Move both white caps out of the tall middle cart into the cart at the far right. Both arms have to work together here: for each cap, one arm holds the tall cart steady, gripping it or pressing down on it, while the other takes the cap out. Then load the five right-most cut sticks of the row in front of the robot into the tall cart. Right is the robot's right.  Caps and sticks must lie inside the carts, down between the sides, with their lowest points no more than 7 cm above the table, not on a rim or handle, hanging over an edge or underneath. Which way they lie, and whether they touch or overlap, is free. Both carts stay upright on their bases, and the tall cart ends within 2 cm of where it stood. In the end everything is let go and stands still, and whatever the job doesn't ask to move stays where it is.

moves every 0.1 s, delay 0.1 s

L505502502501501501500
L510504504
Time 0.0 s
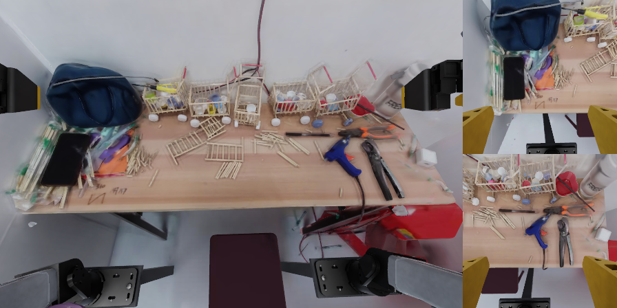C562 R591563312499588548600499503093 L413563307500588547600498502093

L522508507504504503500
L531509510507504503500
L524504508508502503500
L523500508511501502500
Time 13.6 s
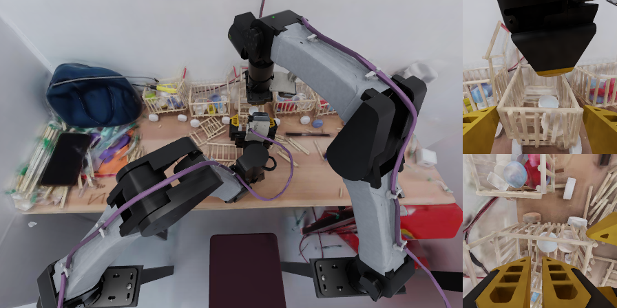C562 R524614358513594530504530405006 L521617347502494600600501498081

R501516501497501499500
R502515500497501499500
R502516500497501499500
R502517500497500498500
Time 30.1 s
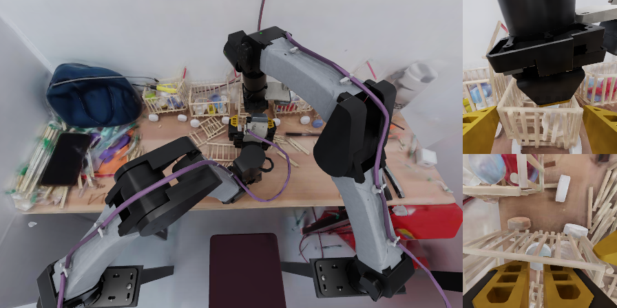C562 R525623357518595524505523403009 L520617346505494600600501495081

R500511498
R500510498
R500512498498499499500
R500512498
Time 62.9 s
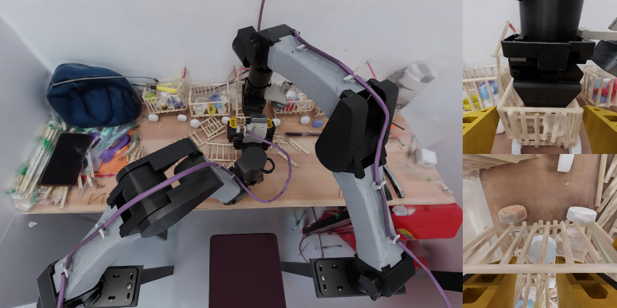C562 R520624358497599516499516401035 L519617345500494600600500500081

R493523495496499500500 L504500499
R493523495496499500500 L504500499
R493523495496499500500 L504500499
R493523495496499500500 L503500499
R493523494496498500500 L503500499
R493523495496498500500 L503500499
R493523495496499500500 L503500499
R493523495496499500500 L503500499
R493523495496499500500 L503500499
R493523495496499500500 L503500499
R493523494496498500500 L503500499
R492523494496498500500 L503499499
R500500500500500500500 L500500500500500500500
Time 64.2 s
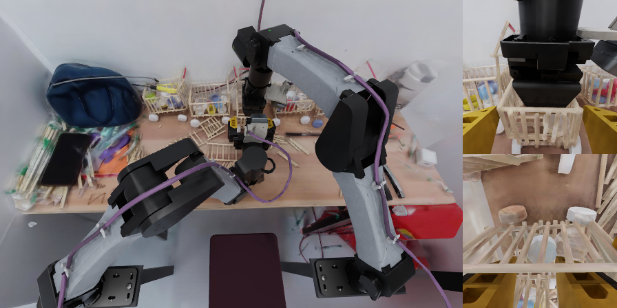C562 R521624358498599517499517401035 L519617346500493600600500500081

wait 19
R499504500
R500507499499500500500
R500507499
R500509499498500499500
R500512499
R500512499
R500513499
R500513499498500499495
R500513499498500499495
R500513499498500499495
R500513500
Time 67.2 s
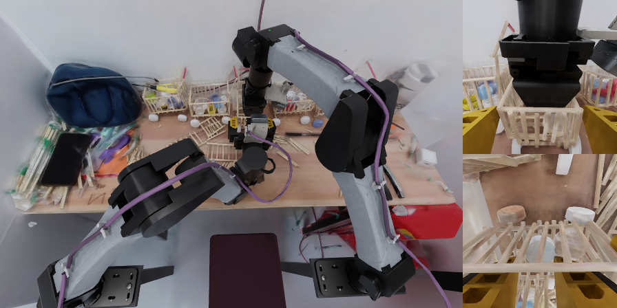C562 R521624357498599516499516401031 L520617346500493600600500500081

R500512500
R500513500
R500513500498500499495
R500513500498500499495
R500512501499500499495
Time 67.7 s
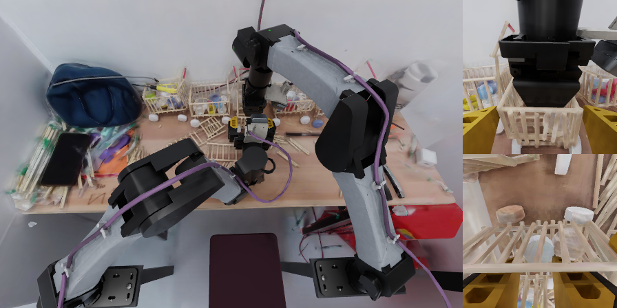C562 R521624357498599515499515401026 L520617346500493600600500500081

R500512502
R500512502
R500512502
R500512502
R500512502
R500511502
R500510502
R500510502
R500510502
R500510502
R500510502
R500510502
R500510502
R500510502
R500510502
R500510502
R500510502
R500510502
R500510502
R500510502
R499507504501500500500
R498504505502500501500
R497503507
R497501509504500501500
R496499511505500502500
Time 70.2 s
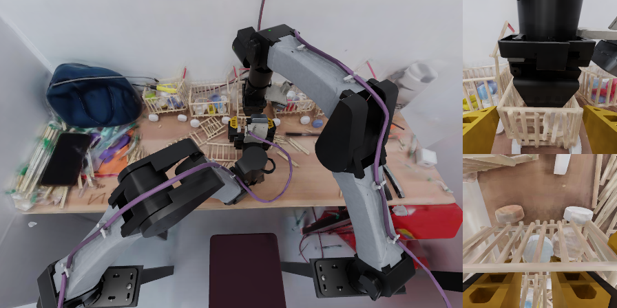C562 R521624357498599516499516401024 L520617346500493600600500500081

R496498512506500502500
R495497513506500502500
R495495515507500503500
R495494515508500503500
R495493515508500503500
R495492515508500503500
R495491515508500503500
R495490515508500503500
R495489514508500503500
R495488514508501503500
R495487514509500503500
R495486515509500503500
R495485514509500503500
R495485514509501503500
R495485514509500503500
R495485514509500503500
R495485514509500503500
R495485514509500503500
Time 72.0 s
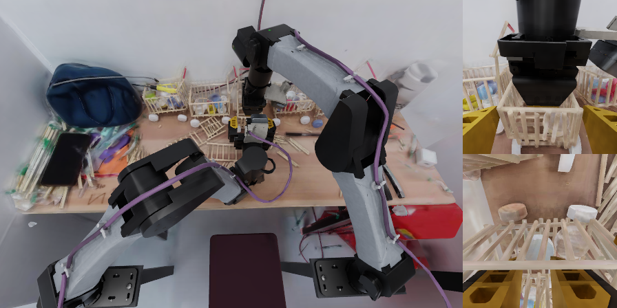C562 R520624358497599517499517401024 L520617346500493600600500500081

R496485514509501503500
R495485514509501503500
R495485514509500503500
R496485513509500503500
R496485513509500503500
R496485513508500503500
R497486511507501502500
R498486510507501502500
R497486510507500502500
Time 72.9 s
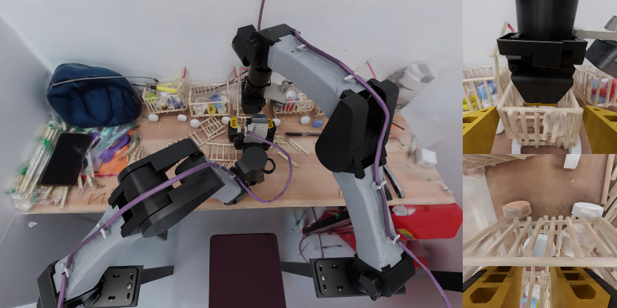C562 R520623359496598519499519402023 L520617345500493600600500500081

R498486510507500502500
R498487509506500502500
R498487509506500502500
R498487509506500502500
R498487509506501502500
R498487509506501502500
R498487509506500502500
R498486509506500502500
R498487509506500502500
R497496507504500502500
R496504505502500502500
R495506505501500502500
R493504504501499503500
R491503504501499505500
R489501504501499506500
R488500503501498507500
R486499503501498508500
R484497503500498510500
R484496503501498510500
R483495503501498510500
R483493503501498510500
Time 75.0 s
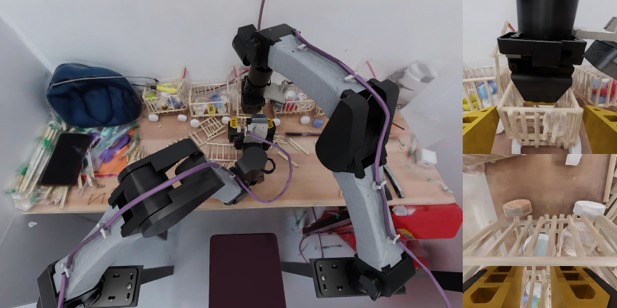C562 R519623359494598518499518402023 L519617345500493600600500500081

R484492503502498510500
R484491503502498509500
R485490503502498509500
R485488503503498509500
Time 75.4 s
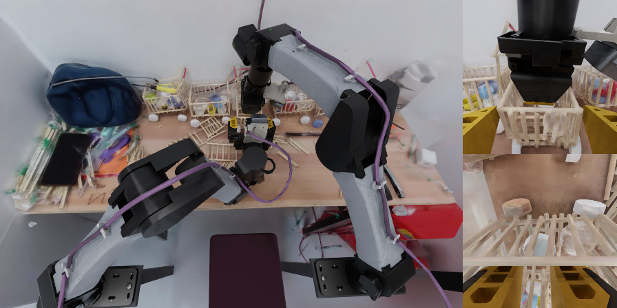C562 R519623359493598518499518402023 L519617345499493600600500501081

R485487503503498509500
R485486503503498509500
R485485504503498509500
R485485504503498509500
R485485504503498509500
R485485504503498509500
R485485504503498509500
R486485504504498509500
R488485504504498508500
R491486504504499506500
R493486504504499504500
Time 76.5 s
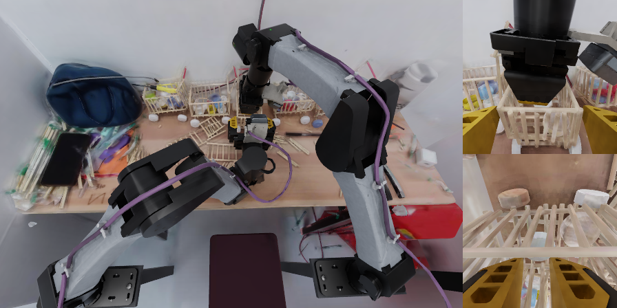C562 R516623359488598517499517401023 L519617346500493600600500500081

R495486505505499503500
R497486505505500502500
R498487505505500501500
R499487505505500501500
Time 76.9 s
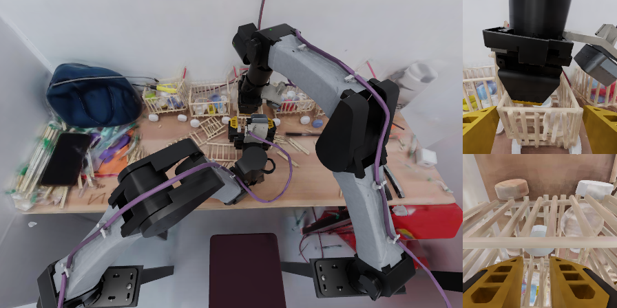C562 R515623359486598516499516401023 L520617345500493600600500500081

R499487505505500501500
R499487505505500501500
R500487505505500500500
R500487505505500500500
R500487505505500500500
R500487505505500500500
R500487505505500500500
R499478504506500502500
R498470502506500504500 L500500500
R498458502508500505500
R500447503510500506500
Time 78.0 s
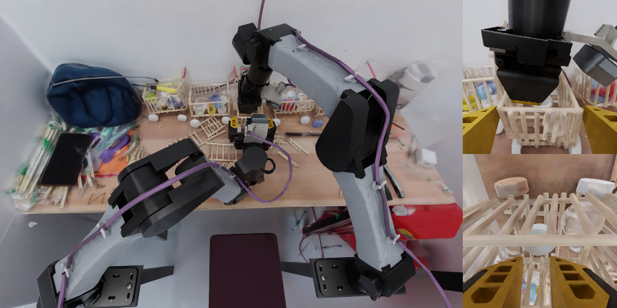C562 R515623359485598516499516401023 L520617345501493600600500499081

R502444503512499505500
R505444502513499503500
R509453503513498501500
R513468501510498497500 L498501501
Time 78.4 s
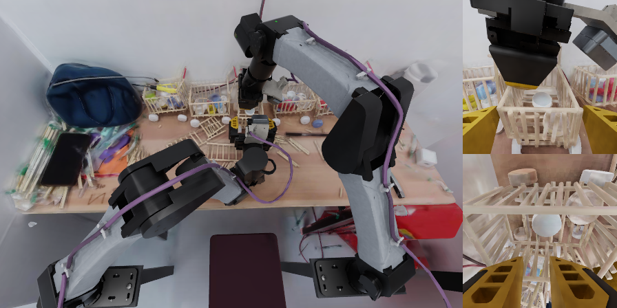C562 R514616359481596521499521402022 L520617345501493600600500499081

R515483502508498495500 L497501502
R517490503506498493500 L496501503
R517491502505499493500 L496500503
R517493501504500493500 L496500503
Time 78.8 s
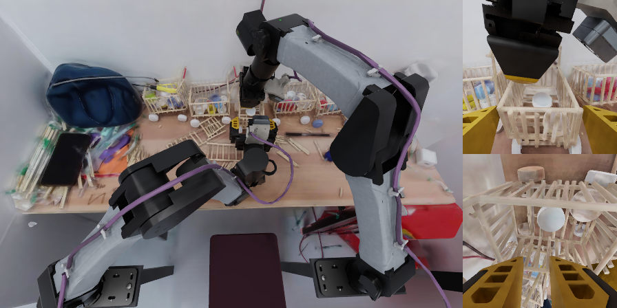C562 R515615359481595524504525403022 L521617345501493600600500499081

R516496501503501493500 L496500503
R515497500502502494500 L496501503
R515497499501502494500 L496500503
R515500499500502494500 L496500503
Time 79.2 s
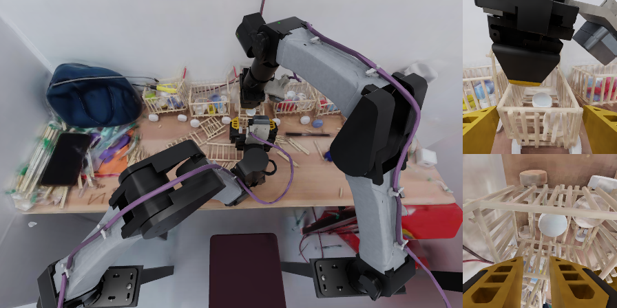C562 R515616359482595524504525403022 L521617345501493600600500499081

R515501499500502494500 L496500503
R514502499500502494500 L496501503
R514503498499502494500 L496500503
R514503499499502494500 L496500503
R514503499499502494500 L496500503
R514503499499502494500 L496500503
R514503499499502494500 L496500503
R514503498499502494500 L496500503
R513503498499501494500 L496500502
R511503497499501494500 L496500502
R510503497499501495500 L496500502
R510503497499502495500 L496501502
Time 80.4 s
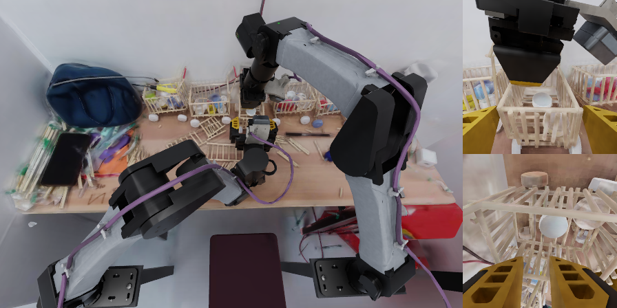C562 R516616359483595525505526404022 L521617345502493600600500498081

R510503496499502495500 L496501502
R510503496499502495500 L496500502
R510503496498502496500 L496500502
R509502496498502496500 L496500502
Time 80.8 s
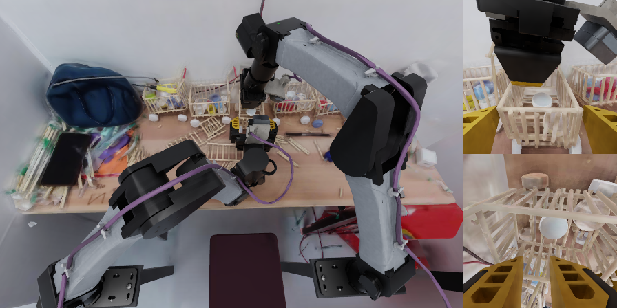C562 R516616360484596525505526404022 L521617345502493600600500498081

R509502496498501496500 L496500502
R508502496498501496500 L496500502
R509502496498501496500 L496500502
R508502496498501496500 L497500502
R508502496498501496500 L497500501
R508502496498501496500 L498500501
R509502496498501496500
R511502495497502495500 L499500500
R514503494496504495500 L500500500
R516503494495505494500
R517503493494505494500
R518503492493506495500
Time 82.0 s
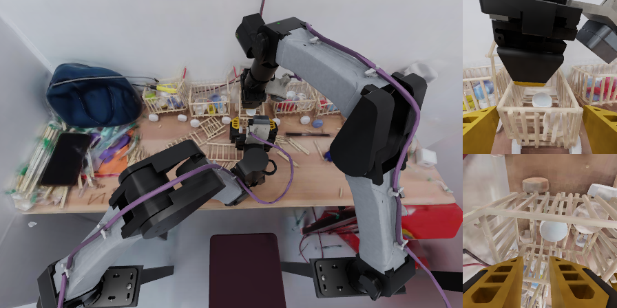C562 R517616360487596525505526404022 L521617345502493600600500498081

R518504491492507496500
R517504492492506497500
R515504493493506497500
R513504494494505498500
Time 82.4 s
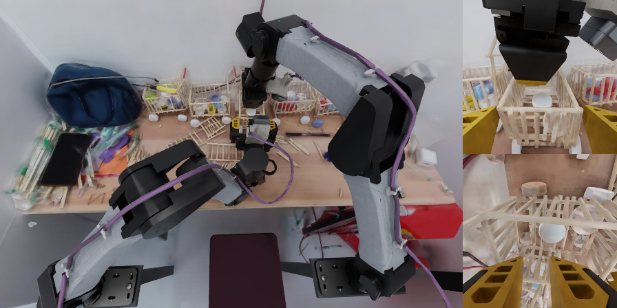C562 R518616360488596524504525403022 L521617345502493600600500498081

R511504494494504499500
R511504494494504499500
R511504494494504499500
R511504494494504499500
R510504494494504498500
R510504494494503498500
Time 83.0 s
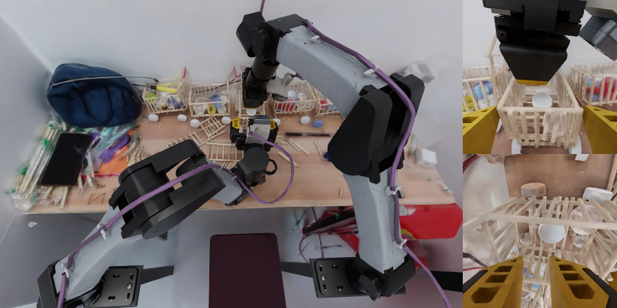C562 R518616360489596524502524403022 L521617345502493600600500498081

R509504494495503499500
R509504493496502499500
R508504494496502499500
R509505493495502499500
R508505492495502499500
R508505492495502499500
R508505492495502499500
R508505492495502499500
R508505492495502499500
R508505493496502499500
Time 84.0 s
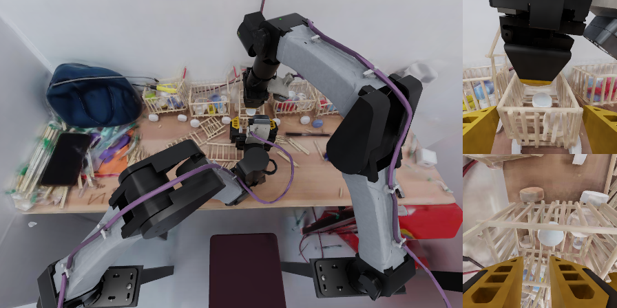C562 R519616360489597523501523403022 L521617345501493600600500499081

R505503494497501499500
R501501494
R497498494
R496498494
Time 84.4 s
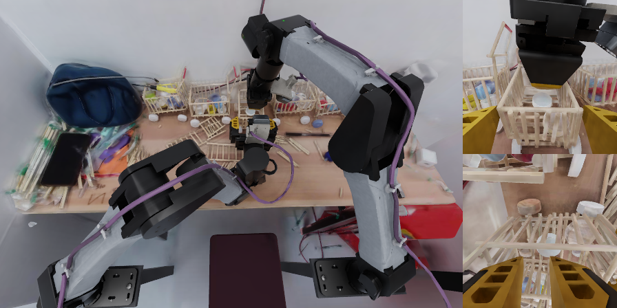C562 R522618360490597521499521402022 L521617345501493600600500500081

R496498493
R496498494
R496497494
R496497494
R496497494
R496497494
R497500496
R498504497499499500500 L500500501
R498504497
R498506497498499500500 L501500501
R498506498 L502500502
R497508499498499499500 L503500503
R497510499 L503500504
